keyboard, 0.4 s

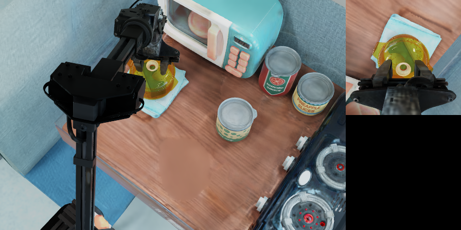R -39 831 480, 0 100 1, -99 0 13, 36. Camera 900, 0 91 41, 100 0 0

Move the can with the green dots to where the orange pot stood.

> d47 r32 s37 q1 x12
